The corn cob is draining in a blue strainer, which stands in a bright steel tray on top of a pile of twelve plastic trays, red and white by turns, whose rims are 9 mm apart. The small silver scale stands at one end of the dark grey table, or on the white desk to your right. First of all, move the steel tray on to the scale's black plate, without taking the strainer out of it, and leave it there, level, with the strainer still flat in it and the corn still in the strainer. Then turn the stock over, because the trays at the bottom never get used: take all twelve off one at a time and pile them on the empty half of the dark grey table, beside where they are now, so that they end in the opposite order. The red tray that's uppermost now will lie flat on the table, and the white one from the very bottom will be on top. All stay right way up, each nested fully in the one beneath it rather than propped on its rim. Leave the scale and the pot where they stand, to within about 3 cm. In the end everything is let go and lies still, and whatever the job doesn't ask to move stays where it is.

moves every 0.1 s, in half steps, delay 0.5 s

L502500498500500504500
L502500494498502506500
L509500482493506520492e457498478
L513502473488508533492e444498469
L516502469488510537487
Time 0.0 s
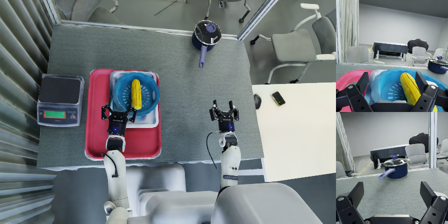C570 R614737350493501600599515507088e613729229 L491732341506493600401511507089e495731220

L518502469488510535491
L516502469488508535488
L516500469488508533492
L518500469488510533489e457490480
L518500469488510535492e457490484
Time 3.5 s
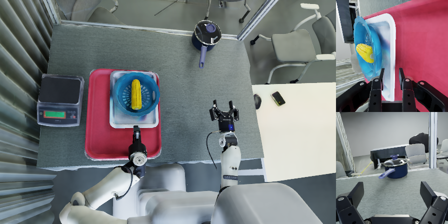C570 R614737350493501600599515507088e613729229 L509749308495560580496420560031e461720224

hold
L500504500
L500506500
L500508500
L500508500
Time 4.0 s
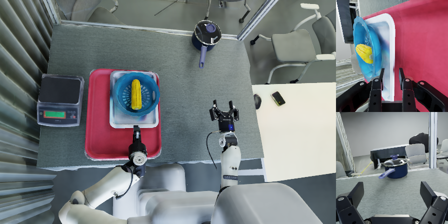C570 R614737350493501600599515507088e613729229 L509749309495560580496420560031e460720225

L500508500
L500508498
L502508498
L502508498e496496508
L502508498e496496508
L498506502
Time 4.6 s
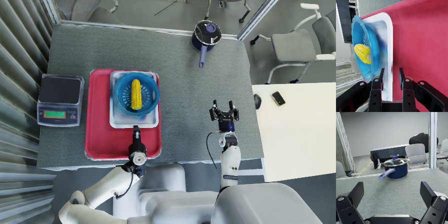C570 R614737350493501600599515507088e613729229 L509750309495560580496420560031e460720225

L500508500
L500512498
L500500500
L500500500500500500500
hold
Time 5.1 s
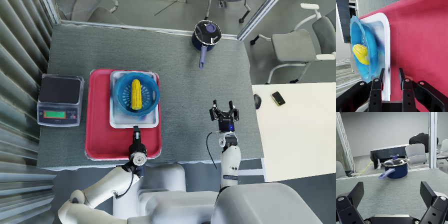C570 R614737350493501600599515507088e613729229 L509752309495560580496420560030e460720226

hold
hold
hold
L499500514
L499500528498500502500
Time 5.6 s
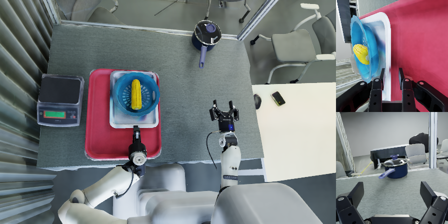C570 R614737350493501600599515507088e613729229 L509752309495559580496420559029e460720226

L498500536
L498498536
L499502520498500500491
L500504504500500500491
L500506496500500498486
L500508494500500498490
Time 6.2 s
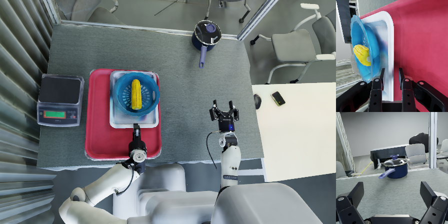C570 R614737350493501600599515507088e613729229 L509752313495560580497420560029e460720228

L500508494500500500482
L500506496500500502486
L500504498500500500490
L500504498500500500490
L500492498500500500490
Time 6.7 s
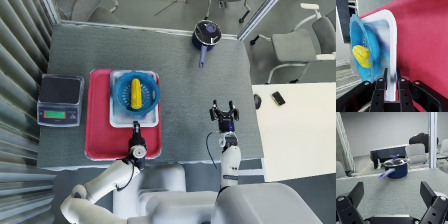C570 R614737350493501600599515507088e613729229 L509753315495561579496420560014e461720230

L500480498
L500454500
L498432506
L499450510e491488522
L498478508e491492516
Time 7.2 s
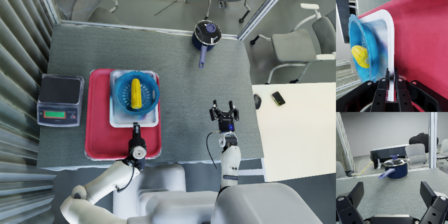C570 R614737350493501600599515507088e613729229 L509753314495561579496420560011e461719230

L498492506
L500490506
L500490504
L500492504
L500494504
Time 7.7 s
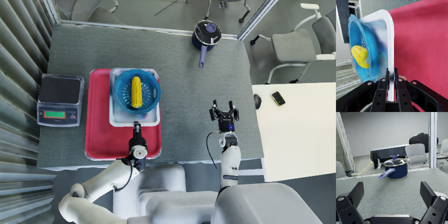C570 R614737350493501600599515507088e613729229 L509745314495561579497421561011e459718232

L500496504
hold
hold
hold
hold
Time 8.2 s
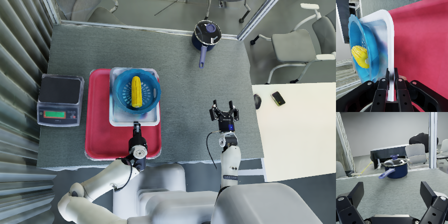C570 R614737350493501600599515507088e613729229 L509745314495561579497421561011e458717232

L474500503
L446500503
L428502502
L428502502
L428502502
L426504500
L424506500
L424504502498500502490
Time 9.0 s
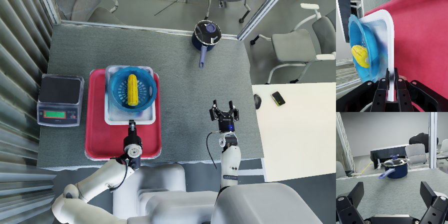C570 R614737350493501600599515507088e613729229 L501744316495560580496420560011e453714230

L426502502
L424502502
L424504502
L424504502498500502490
L424504500
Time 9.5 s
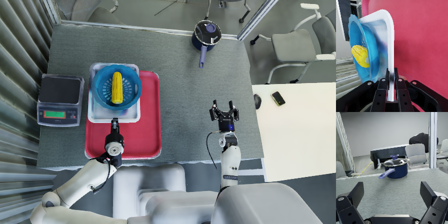C570 R614737350493501600599515507088e613729229 L483744317496560580497420560011e441704225

L426502500
L426502502
L424502502
L424502502500500500490
L424502502
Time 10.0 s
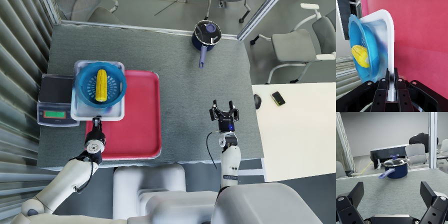C570 R614737350493501600599515507088e613729229 L464744318496560580497420560011e433693221

L424500502
L426500502
L426500504
L424502504
L424500506
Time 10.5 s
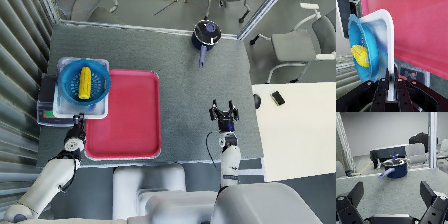C570 R614737350493501600599515507088e613729229 L446744319497560580498420560011e429685218

L434508505
L448516505500500500490
L464520504
L480512501
L490514501
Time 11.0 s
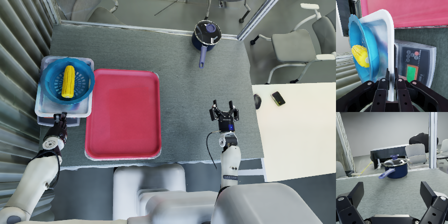C570 R614737350493501600599515507088e613729229 L428745320497561579498421561011e427681218

L494520502
L496520500
L496516500
L496514502
L496514500
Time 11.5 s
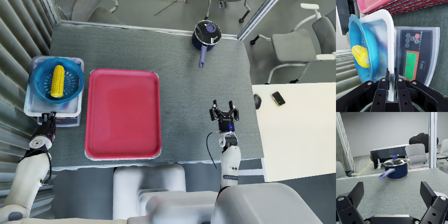C570 R614737350493501600599515507088e613729229 L419749321497561579498421561011e428683220

L496512500
L496512500
L498506502
hold
hold
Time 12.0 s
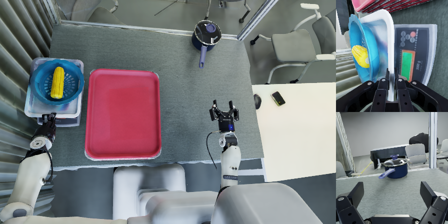C570 R614737350493501600599515507088e613729229 L418754321497561579498421561011e429686221

hold
hold
hold
hold
L498504500
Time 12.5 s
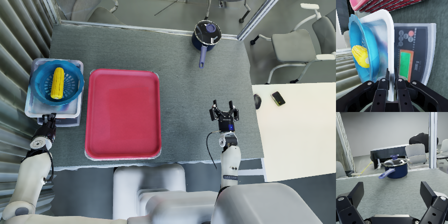C570 R614737350493501600599515507088e613729229 L418755321497561579498421561011e430688222

L498508500
L502510500
L502510500
L500510500
L500510500
L502510500
L502510500
L502512500
L500510500
